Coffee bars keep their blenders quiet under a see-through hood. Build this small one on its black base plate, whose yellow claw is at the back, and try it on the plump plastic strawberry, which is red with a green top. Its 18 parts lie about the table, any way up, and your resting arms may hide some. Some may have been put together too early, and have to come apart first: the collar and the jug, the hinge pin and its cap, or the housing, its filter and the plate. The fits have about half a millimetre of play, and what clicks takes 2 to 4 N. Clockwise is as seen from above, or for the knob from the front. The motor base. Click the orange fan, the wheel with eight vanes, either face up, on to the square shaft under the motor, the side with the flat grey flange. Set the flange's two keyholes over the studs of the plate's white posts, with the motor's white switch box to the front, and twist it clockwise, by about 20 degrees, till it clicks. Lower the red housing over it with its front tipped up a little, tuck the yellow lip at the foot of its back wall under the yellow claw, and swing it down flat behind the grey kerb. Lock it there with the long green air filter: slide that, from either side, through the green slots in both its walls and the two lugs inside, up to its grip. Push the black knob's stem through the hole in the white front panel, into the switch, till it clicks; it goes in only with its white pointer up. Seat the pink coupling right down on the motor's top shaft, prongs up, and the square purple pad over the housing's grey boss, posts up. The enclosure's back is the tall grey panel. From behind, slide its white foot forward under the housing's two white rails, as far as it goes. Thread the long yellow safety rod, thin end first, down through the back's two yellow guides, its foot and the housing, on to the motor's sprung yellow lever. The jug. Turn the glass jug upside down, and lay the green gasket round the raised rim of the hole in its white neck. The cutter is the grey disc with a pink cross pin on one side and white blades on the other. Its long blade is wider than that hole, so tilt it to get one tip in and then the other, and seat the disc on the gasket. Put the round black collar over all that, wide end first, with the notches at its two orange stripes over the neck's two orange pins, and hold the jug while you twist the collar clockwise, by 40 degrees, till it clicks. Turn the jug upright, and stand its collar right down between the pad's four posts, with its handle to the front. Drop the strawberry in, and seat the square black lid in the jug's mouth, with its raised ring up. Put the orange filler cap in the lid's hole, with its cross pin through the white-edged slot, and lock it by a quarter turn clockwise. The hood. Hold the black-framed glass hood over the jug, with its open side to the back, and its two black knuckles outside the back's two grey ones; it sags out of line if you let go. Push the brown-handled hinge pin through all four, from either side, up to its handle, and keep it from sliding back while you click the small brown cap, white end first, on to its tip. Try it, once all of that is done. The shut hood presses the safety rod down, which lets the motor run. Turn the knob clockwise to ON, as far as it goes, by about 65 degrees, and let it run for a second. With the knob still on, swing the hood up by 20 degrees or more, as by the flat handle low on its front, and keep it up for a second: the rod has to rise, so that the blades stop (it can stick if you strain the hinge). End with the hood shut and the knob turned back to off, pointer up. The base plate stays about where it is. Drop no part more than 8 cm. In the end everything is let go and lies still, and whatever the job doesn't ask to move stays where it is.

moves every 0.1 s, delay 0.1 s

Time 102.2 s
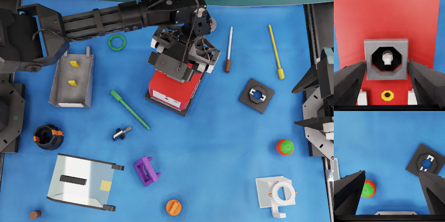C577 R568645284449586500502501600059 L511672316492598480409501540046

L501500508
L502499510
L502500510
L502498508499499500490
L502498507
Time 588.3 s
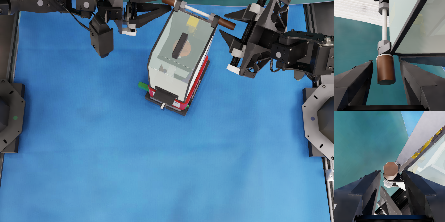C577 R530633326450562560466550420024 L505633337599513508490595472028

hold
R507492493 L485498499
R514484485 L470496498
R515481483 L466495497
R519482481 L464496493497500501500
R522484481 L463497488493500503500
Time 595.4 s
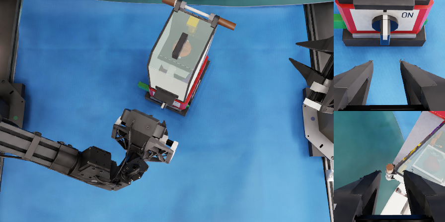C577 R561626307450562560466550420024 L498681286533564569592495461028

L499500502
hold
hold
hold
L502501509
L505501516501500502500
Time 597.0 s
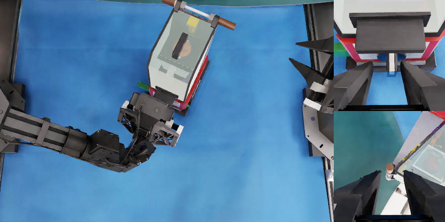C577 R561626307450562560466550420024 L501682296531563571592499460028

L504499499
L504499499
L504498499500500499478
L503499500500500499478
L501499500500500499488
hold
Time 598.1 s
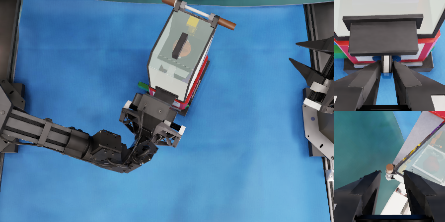C577 R561626307450562560466550420024 L502681296529563572591503460010

L499500499509499519490
L499500499509499520490
L499500500509499520490
L500500499509500520490
L500500499509500520490
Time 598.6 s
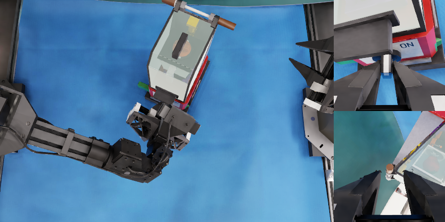C577 R561626307450562560466550420024 L502682296511558581585536463010

L500500500508501519504
L500499499506503519500
L500500499505505520500
L500500499504505520500
L500500500503505520500
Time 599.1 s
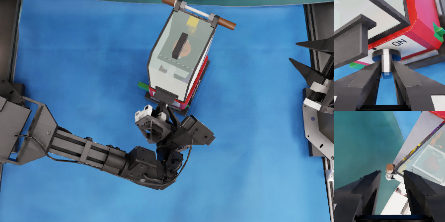C577 R561626307450562560466550420024 L502681296498550587568565465011

L500501499502505520500
L500501499502505520505
L500501499501504521500
L500501499501504521500
L500501499501503520500
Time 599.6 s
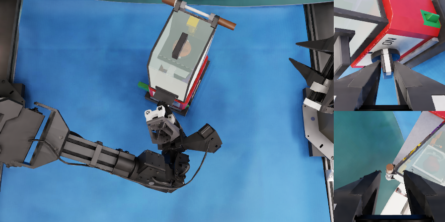C577 R561626307450562560466550420024 L502681296490543590540584464011

L499502499500501513500
L500502499500500506500
hold
hold
hold
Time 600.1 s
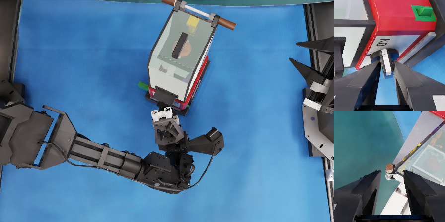C577 R561626307450562560466550420024 L502681296485540591527590465012

hold
hold
hold
hold
hold
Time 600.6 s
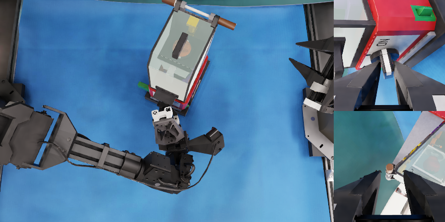C577 R561626307450562560466550420024 L502681296485540591526590465012

hold
hold
hold
L500501500499500500518
L500501500499500500518
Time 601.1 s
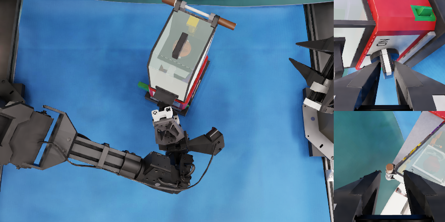C577 R561626307450562560466550420024 L502682295485540590526590464015

L500499499500500499512
L500496501
L500496501
L500496501
L500496501
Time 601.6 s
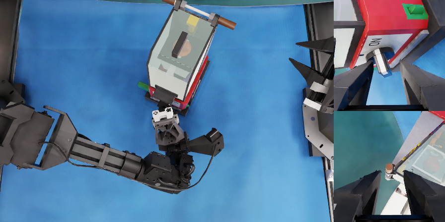C577 R561626307450562560466550420024 L502683295485541590525589463028

L493497487
L487497473
L489498476
L481489475502504501500
L472480477505506503500
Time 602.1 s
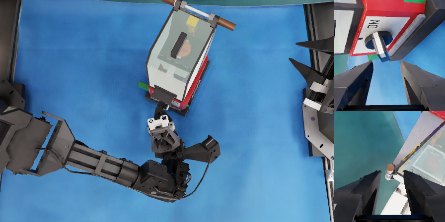C577 R561626307450562560466550420024 L499682291485539591525590466029

L466470485510509504500
L463465491513512505500
L477469497515514506500
L492474498515514506500
L509485497514513506500
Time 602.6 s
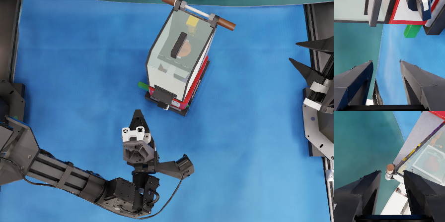C577 R561626307450562560466550420024 L488670287497521598515597479029

L518492495512510506500
L519498493510508505500
L517502492507507504500
L514504493506505504500
L512505493504504503500
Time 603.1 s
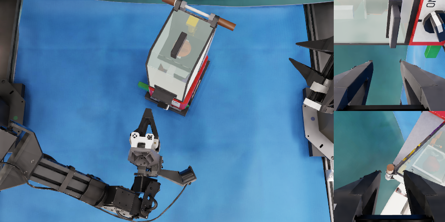C577 R561626307450562560466550420024 L494666287510506599508599494029

L510505494503503503500
L509505495503502503500
L509505494503502503500
L508505494503502503500
L506504495503502502500
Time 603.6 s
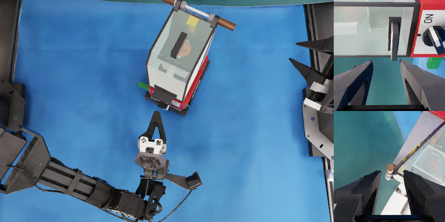C577 R561626307450562560466550420024 L499666285514500599506600499029

L503505496
L501505497
L501505497
L500505497
L500506497
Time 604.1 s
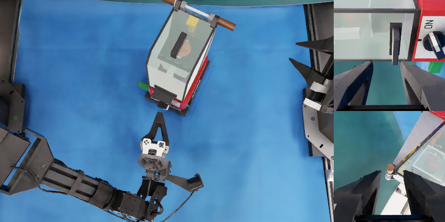C577 R561626307450562560466550420024 L500666285515498599505600501029

L500504497
L499503498
hold
hold
hold
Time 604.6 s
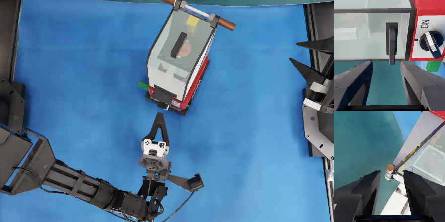C577 R561626307450562560466550420024 L500667285515498599504600501029

hold
hold
hold
hold
hold
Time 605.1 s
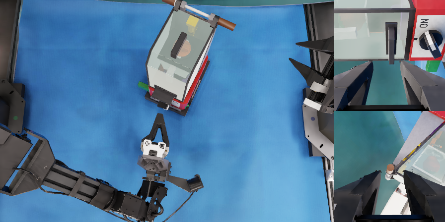C577 R561626307450562560466550420024 L500667284515499599504600501029

hold
hold
hold
hold
hold
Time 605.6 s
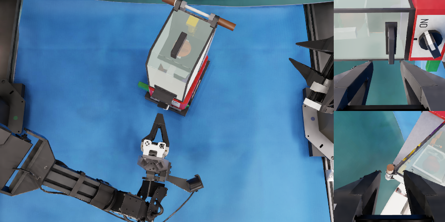C577 R561626307450562560466550420024 L500667284515498599504600501029

hold
hold
hold
hold
hold
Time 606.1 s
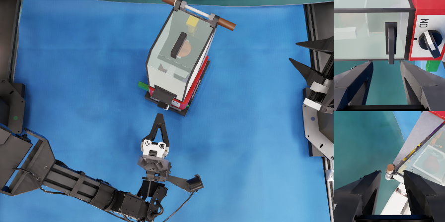C577 R561626307450562560466550420024 L500667284515498599504600501029

hold
hold
hold
hold
hold
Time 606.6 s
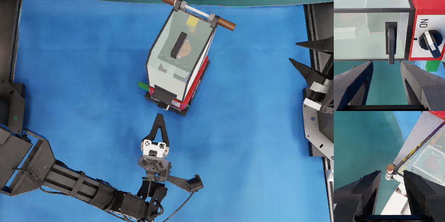C577 R561626307450562560466550420024 L500667284515498599504600501029

hold
hold
hold
hold
hold
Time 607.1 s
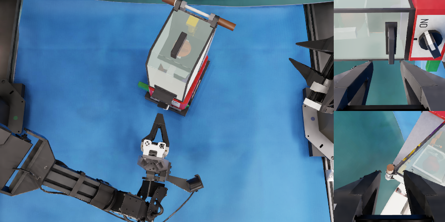C577 R561626307450562560466550420024 L500667284515498599504600501029

hold
hold
hold
hold
hold
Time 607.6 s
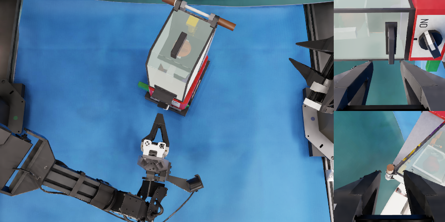C577 R561626307450562560466550420024 L500667284515498599504600501029

hold
hold
hold
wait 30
L502499509
L503500517
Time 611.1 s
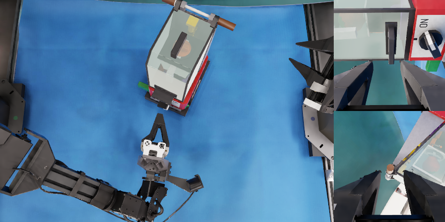C577 R561626307450562560466550420024 L500667284515498599504600501029

L502499516
L502498520
L502496518
L501495517
L501494515
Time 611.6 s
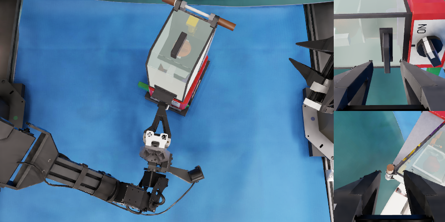C577 R561626307450562560466550420024 L501669290516498599502600502029

L501494513
L501494512
L501494512
L501494513
L500494512
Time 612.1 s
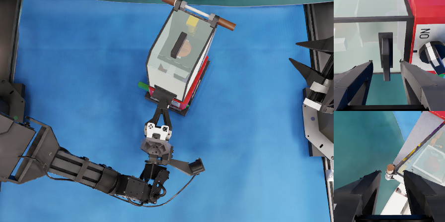C577 R561626307450562560466550420024 L502669294516498599502600502029

L500494509
L500494506
L500494504
L500494503
L500494503
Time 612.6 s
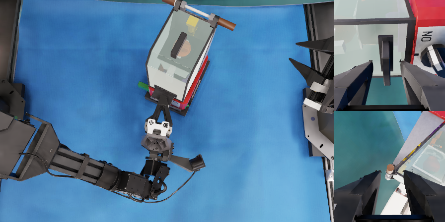C577 R561626307450562560466550420024 L502669296516498599502600501029

L500494504
L500495504
L499497503
hold
hold
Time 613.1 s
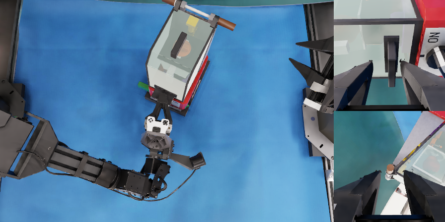C577 R561626307450562560466550420024 L502667297515498599504600501029

L497492494494501502500
L494484488489501505500
L493478483486501507500
L493476480485501507500
L493475481485501506500
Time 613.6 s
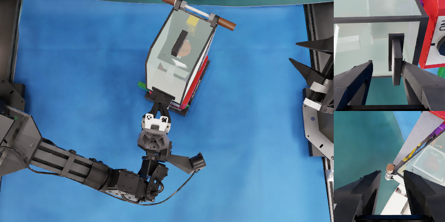C577 R561626307450562560466550420024 L500662294515512598498599489029

L494474483485501506500
L496473484484501506500
L497471484484501506500
L498473486485501505500
L499475488487501504500
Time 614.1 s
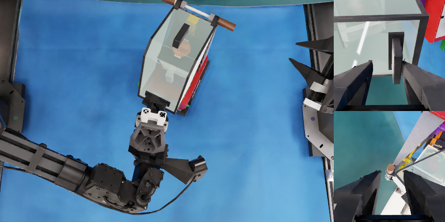C577 R561626307450562560466550420024 L497650289512535593487593467029

L501484491491501502500
L502491494496501500500
L503497496
L503498497
L503497497
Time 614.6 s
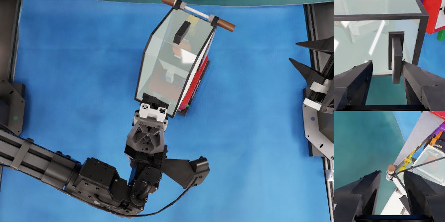C577 R561626307450562560466550420024 L496646287511543589484590459029

L503497497
L502498497
L501500498
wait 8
L502510502505500498500
L503520505511500495500
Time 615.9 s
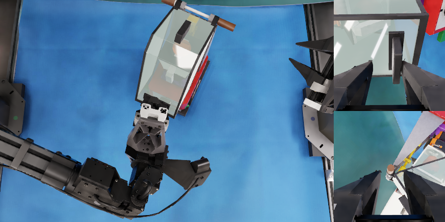C577 R561626307450562560466550420024 L497645287512543589485590458029

L504530508515500495500
L504534511517500496500
L504534513517500496500
L504531514516500496500
L502523511512499498500
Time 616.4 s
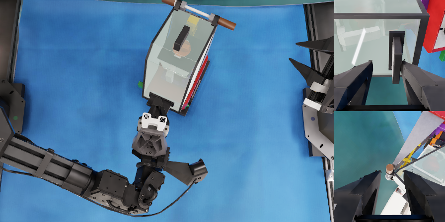C577 R561626307450562560466550420024 L499655289516524596495597477029

L501519511511499498500
L501518513510499498500
L501519514510498498500
L500516514508498499500
L499513513507498500500
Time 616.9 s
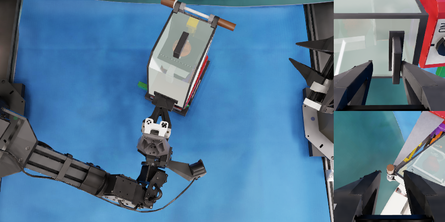C577 R561626307450562560466550420024 L501662292517510598501599490029

L499512511507498500500
L498511511506498500500
L498510511506498499500
L499510511506498499500
L498509511505498499500
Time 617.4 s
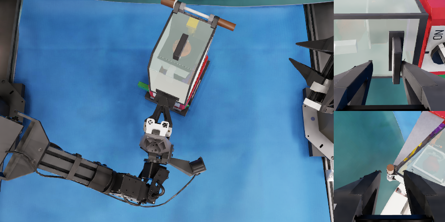C577 R561626307450562560466550420024 L502665294517503598504600497029

L498507509504498500500
L498505507503498500500
L497505506
L497504506
L497504506
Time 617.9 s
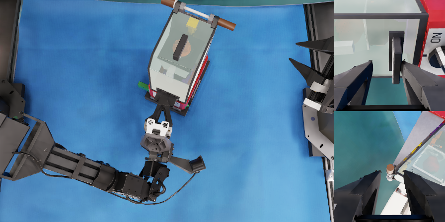C577 R561626307450562560466550420024 L502666295517499599505600500029

L498503505
L498503504
L499503502
hold
hold
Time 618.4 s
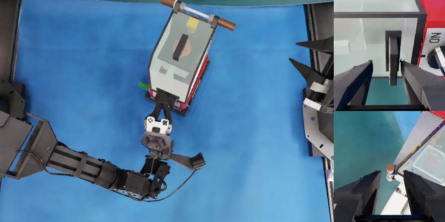C577 R561626307450562560466550420024 L502667296515499599505600501029

hold
hold
hold
hold
hold
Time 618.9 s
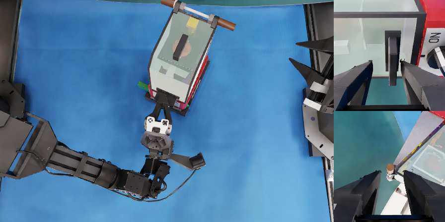C577 R561626307450562560466550420024 L502667296515499599505600501029

L497500485
L494500471
L488497464497499499500
L483494463493499497500
L474489478489496494500
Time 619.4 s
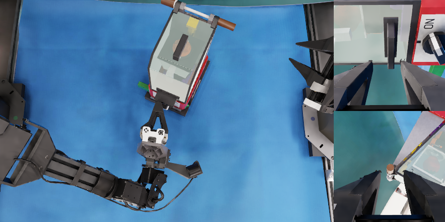C577 R561626307450562560466550420024 L498668290513499599504600500029

L466482492485493491500
L475485499489495493500
L479492500489494493500
L480499500487492492500
L489508498484491491500
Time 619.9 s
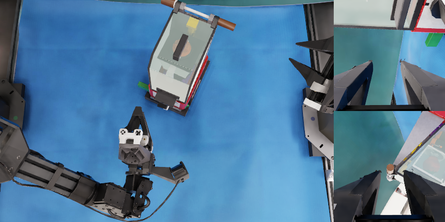C577 R561626307450562560466550420024 L487664287504514599515598485029

L501516495484490491500
L513523496485491491500
L520526497488492492500
L520525497491494494500
L518521496492495495500
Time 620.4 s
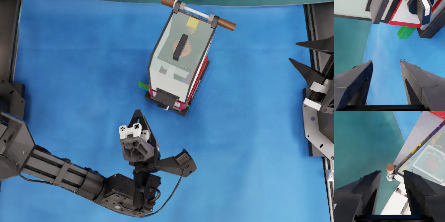C577 R561626307450562560466550420024 L489672287494533594530591470029

L515517496493497496500
L513513496495497496500
L511510497496498497500
L509508498496499498500
L508507498496499498500
